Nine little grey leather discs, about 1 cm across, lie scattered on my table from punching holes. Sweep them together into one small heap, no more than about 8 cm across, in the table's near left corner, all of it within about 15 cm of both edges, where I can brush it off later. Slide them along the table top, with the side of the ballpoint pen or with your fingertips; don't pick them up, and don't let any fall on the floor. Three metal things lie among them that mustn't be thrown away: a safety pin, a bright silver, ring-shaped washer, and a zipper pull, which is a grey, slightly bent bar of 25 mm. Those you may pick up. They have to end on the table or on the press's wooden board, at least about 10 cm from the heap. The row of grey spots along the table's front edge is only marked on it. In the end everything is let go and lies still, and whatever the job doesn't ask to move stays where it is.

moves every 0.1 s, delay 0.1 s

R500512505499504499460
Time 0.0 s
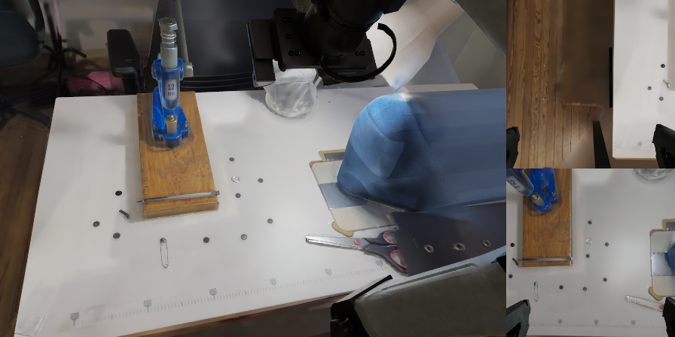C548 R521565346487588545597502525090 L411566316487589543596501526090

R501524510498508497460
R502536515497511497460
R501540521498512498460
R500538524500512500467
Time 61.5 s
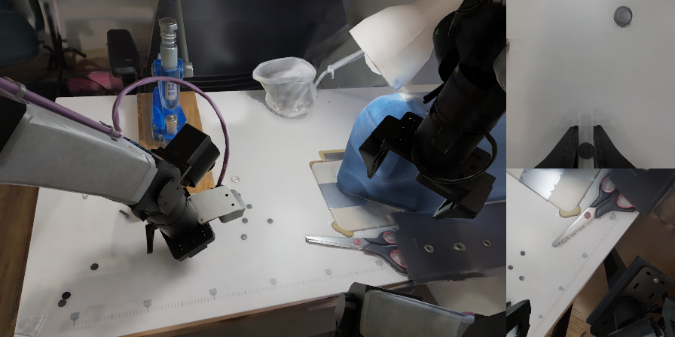C548 R562587320509599511577500436089 L494639327530593519551501414009

L462510472495500506500
L462510471495500506500
L462510471495500506500
L463510471495500506500
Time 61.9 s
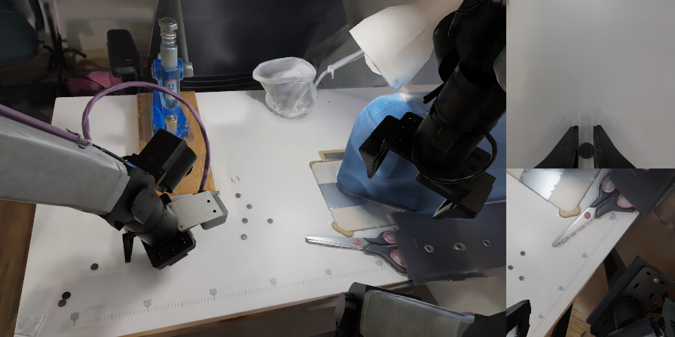C548 R562587320509599511577500436089 L487639323530593519552501414009

L464510471495500506500
L464510471495500506500
L464510470495500506500
L464510470494500506500
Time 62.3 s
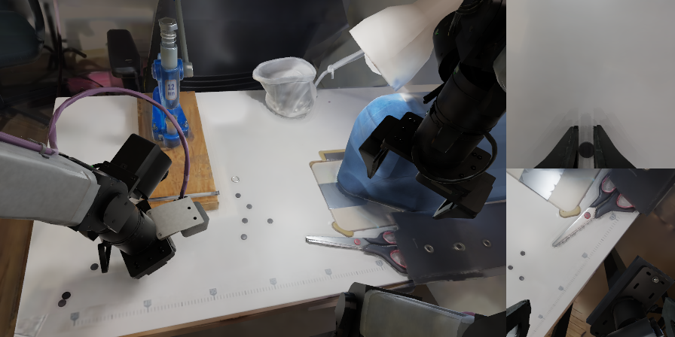C548 R562587320509599511577500436089 L480639319531593520552501415009

L465510469494500506500
L465510469494501506500
L466510468494501506500
L466510467494501506500
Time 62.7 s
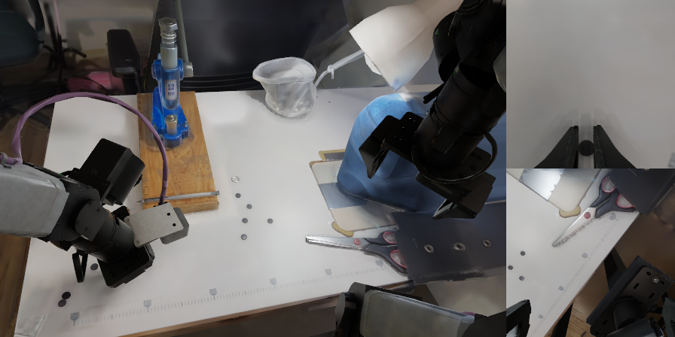C548 R562587320509599511577500436089 L473639316530593520552501415009

L467510467494501506500
L467510467494501506500
L468510467494501505500
L468510466493501505500
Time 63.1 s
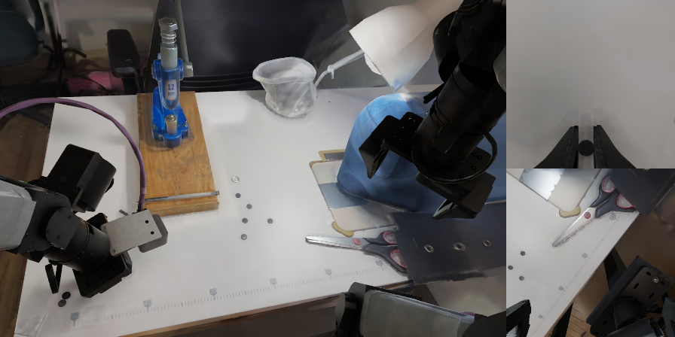C548 R562587320509599511577500436089 L466639312529593521553503415009

L469510466493501505500
L470509465493502505500
L471509465493502504500
L475510466493502504500
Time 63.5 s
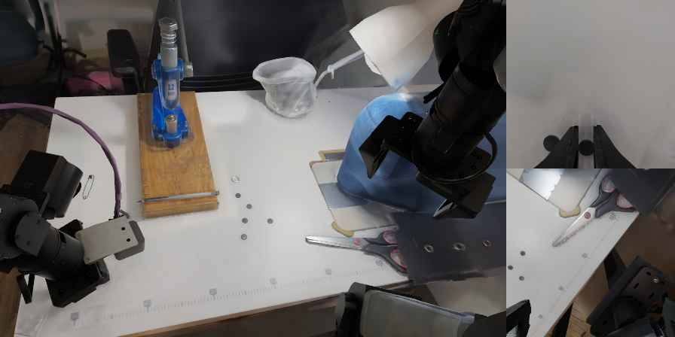C548 R562587320509599511577500436089 L458639309528594521553503416009

L479509468493502503500
L487509471493503503500
L491509473493502503500
L494503476493502503500
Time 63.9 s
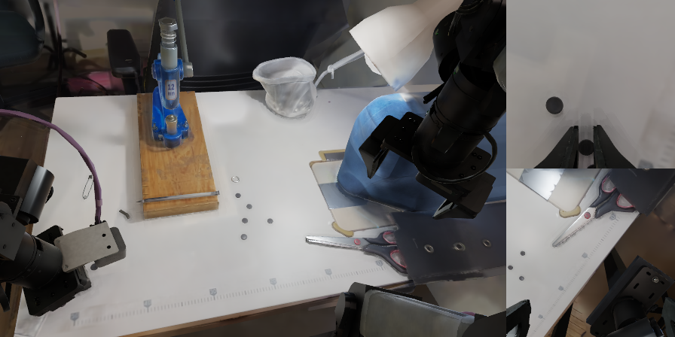C548 R562587320509599511577500436089 L454639306527594521552504415009

L495497476493501502500
L500489481493500502504
L506482490495500502500
L506480505498492501500
